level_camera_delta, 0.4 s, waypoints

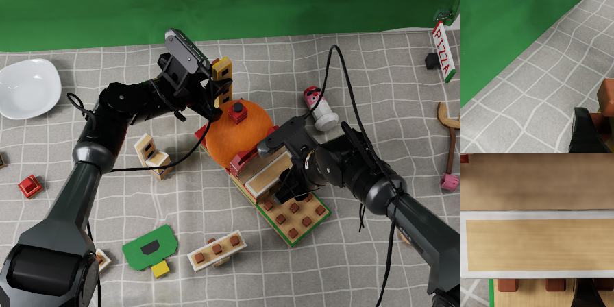R 117 886 318, -16 97 20, 77 0 64, 32. L -20 805 473, 67 50 55, 63 -1 -77, 27. Camera 929, 0 92 38, 100 0 0

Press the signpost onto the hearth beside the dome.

R500510499499500500499 L501497501501500500486
